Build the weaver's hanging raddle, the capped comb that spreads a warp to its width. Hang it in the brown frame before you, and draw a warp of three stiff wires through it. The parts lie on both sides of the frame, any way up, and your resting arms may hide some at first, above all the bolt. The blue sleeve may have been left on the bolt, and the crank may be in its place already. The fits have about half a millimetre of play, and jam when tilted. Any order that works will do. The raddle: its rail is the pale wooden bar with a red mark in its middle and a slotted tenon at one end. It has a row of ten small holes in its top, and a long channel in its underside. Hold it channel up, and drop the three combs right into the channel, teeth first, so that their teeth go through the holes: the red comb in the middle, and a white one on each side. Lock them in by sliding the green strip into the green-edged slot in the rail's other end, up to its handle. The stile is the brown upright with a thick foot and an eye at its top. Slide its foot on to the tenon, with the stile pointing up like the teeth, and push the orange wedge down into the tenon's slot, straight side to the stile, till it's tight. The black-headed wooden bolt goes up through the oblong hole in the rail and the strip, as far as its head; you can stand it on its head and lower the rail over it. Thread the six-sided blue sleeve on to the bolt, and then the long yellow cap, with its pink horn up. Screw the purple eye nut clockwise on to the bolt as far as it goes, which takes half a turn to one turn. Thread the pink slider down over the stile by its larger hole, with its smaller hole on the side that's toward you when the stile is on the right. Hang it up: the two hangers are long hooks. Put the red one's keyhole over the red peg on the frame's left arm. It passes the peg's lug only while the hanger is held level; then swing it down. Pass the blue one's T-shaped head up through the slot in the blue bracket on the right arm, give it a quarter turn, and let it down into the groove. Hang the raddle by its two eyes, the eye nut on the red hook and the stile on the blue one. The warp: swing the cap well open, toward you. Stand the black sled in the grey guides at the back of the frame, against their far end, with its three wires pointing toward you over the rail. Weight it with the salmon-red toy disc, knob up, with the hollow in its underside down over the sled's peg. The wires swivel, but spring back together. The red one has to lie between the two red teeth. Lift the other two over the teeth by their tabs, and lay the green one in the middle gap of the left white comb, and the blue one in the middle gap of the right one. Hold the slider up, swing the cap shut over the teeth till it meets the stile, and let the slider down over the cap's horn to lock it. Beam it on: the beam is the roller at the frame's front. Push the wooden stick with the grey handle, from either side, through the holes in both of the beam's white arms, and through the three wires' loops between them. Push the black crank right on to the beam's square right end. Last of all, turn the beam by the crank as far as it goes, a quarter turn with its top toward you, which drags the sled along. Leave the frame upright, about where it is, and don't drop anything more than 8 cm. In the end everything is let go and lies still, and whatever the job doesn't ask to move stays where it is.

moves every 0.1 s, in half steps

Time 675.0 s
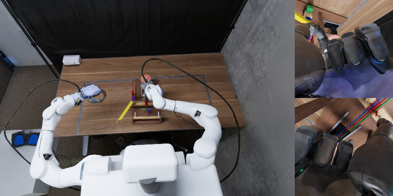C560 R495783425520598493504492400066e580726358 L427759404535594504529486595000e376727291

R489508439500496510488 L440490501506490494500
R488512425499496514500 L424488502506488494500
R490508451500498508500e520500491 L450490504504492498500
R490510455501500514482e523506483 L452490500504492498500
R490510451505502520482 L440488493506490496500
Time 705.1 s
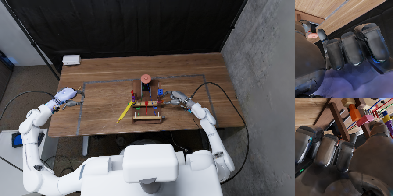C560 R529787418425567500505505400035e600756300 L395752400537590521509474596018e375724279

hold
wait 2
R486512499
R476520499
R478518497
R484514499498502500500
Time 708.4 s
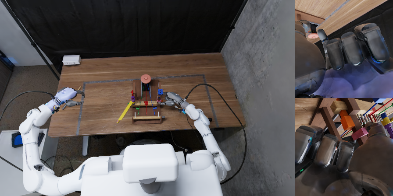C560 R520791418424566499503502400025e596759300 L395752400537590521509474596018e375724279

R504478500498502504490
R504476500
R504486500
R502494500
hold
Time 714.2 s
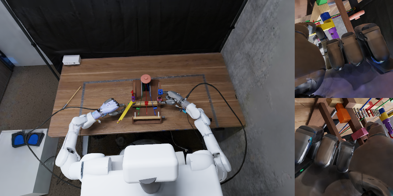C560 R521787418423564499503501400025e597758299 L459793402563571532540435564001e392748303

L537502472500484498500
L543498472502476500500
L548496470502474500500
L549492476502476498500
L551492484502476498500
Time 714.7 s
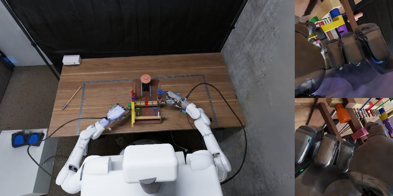C560 R521787418423564499503501400025e597758299 L468795397556571543528435571001e395754283

L551492488500474498500
L552492495500474498500
L552492501502474498500
L552492507502474498500
L554494509500476498500
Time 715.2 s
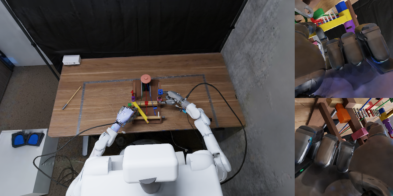C560 R521787418423564499503501400025e597758299 L481794398543570557509434575001e410761268

L551494515500476498500
L549494520500476498500
L545496524498476498500
L541496528498476496500
L527494519500486496500
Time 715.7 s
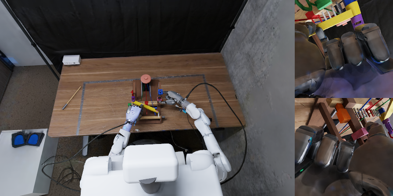C560 R521787418423564499503501400025e597758299 L491793404531570564493435575001e427766265

L521498517500488498500
L513502525500484502500
L519500523500486498500
L511500513500492498500
L508500510500494500500
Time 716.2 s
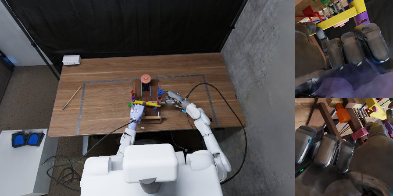C560 R521787418423564499503501400025e597758299 L494793409524570567485434574001e436768266

L505500512500494500500
L507498514500492500500
L504500510500494500500
L506500508500496498500
L503500512500494500500
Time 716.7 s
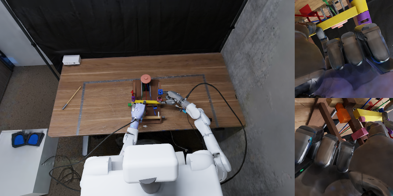C560 R521787418423564499503501400025e597758299 L496793412521570568481434573001e440769268

L505498514500492500500
L504498508
hold
hold
hold
R500504500504502500490
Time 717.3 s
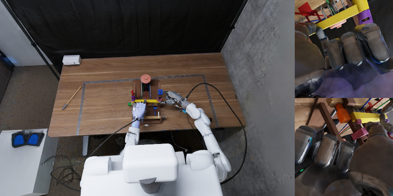C560 R521787418423564499502502400025e597758299 L496793413519570569479434573001e442769269

R500510500508504500490
R498516498506504500490
R498516498
R498516498
R498514500
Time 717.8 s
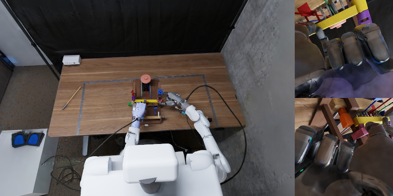C560 R521790418424564503500505400025e596759297 L496793413519570569479434573001e443769269

R496516500
R496514502
R496508500
hold
hold
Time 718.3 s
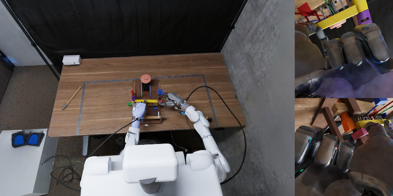C560 R521792418423564503500505400025e595759298 L496793413519570569479434573001e443769269

hold
L500480494
L502458490498500500500
L502464492
L502482496
L502500496
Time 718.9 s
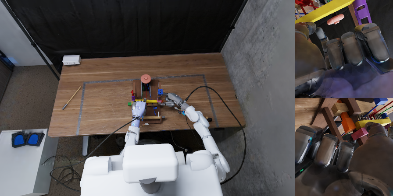C560 R521792418423564503500505400025e595759298 L496788412519571568479435573001e442768267

L502502496
L502502496
hold
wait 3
R500500500500500500514
R500500500500500500508
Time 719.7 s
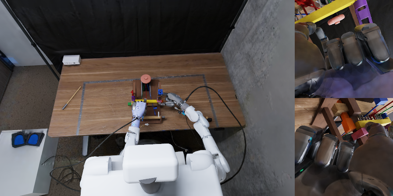C560 R521792418423564503500505400027e595759298 L496788412519571568479435573001e442768267

R500500500500500500506
hold
hold
hold
R502500500500500500510
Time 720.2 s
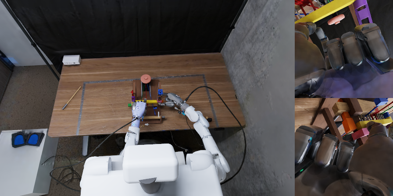C560 R521792418423564503500505400031e595759298 L496788412519571568479435573001e442768267

R506502500500500500510
R504502500500500500506
hold
hold
hold
R510492500 L473500485494500500505
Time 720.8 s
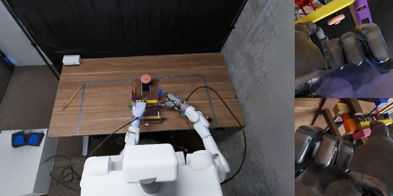C560 R521792418423564503500505400038e595759298 L496788411519571567479436574001e441768266

R518484499 L447500471488500499505
R524480499 L428498466486498499500
R516488499 L451494482492498500500
R514488499 L451494482490498500505
R516484497 L441498475486498497505
